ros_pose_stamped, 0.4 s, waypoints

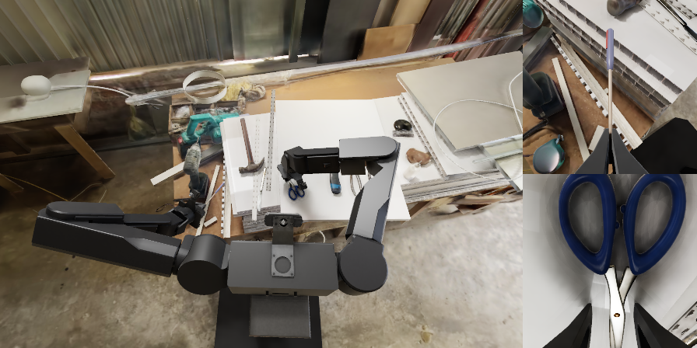R 419 -62 253, 1 0 -100, -42 91 0, 33. L 272 278 281, 66 -41 -63, -53 -85 -1, 2. Camera -165 50 1281, 51 1 -86, 2 -100 0
right_pose: {position: {x: 0.4190, y: -0.0617, z: 0.2534}, orientation: {x: -0.213, y: 0.977, z: -0.001, w: 0.003}}
right_gripper: {position: 0.0334}
left_pose: {position: {x: 0.2721, y: 0.2775, z: 0.2810}, orientation: {x: 0.868, y: -0.252, z: 0.412, w: 0.116}}
left_gripper: {position: 0.0023}

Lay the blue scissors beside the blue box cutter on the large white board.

right_pose: {position: {x: 0.4192, y: -0.0615, z: 0.2534}, orientation: {x: -0.213, y: 0.977, z: -0.001, w: 0.003}}
right_gripper: {position: 0.0000}
left_pose: {position: {x: 0.2722, y: 0.2775, z: 0.2811}, orientation: {x: 0.868, y: -0.252, z: 0.413, w: 0.115}}
left_gripper: {position: 0.0000}
